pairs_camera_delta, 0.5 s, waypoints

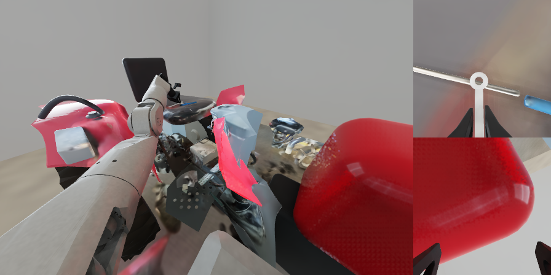R 401 120 176, 44 10 89, -60 -71 37, 89. L -224 -288 934, 33 35 88, 87 25 -43, 12. Base. Head 33 35. Camera 799, -1 -82 -57

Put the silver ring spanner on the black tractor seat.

R: position x=+0 y=+0 z=+0 grip=+1 | L: position x=-1 y=+3 z=+3 rotation rx=+0.4 ry=+0.1 rz=-0.3 grip=-12 | base forward=+0 left=+0 turn_left=+0.0
